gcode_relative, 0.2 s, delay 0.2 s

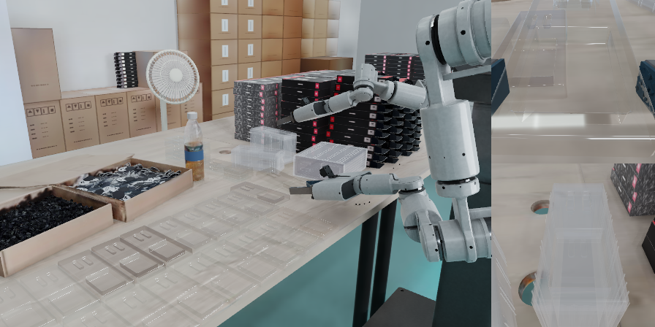R 688 -106 166, 92 -7 -39, -8 -100 0, 94. L 437 171 48, 96 -3 -29, -3 -100 -2, 71. Camera -178 1105 478, 63 -71 -31, -75 -67 0

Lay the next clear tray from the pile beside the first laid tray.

T1 G91 G1 X0.0 Y0.0 Z0.0 A0.0 B0.0 C0.0 S93.5
T2 G91 G1 X-42.7 Y12.3 Z7.3 A-0.1 B0.6 C0.4 S66.4
